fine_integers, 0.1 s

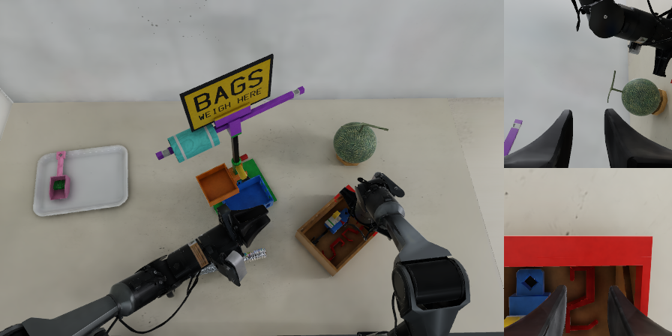R 307 -312 68, 5 -19 -98, -77 -63 8, 30. L 246 -33 299, 52 -85 -4, -29 -14 -95, 24. Camera -2 -7 1046, 43 -1 -90, -2 -100 0
30669,-31155,6833,27035,-12671,1839,3036,24577,-3254,29918,-9172,19554,-20628,2406

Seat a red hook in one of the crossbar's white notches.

30669,-31137,6844,27040,-12664,1841,3100,23984,-3467,29101,-7493,20119,-19846,2379
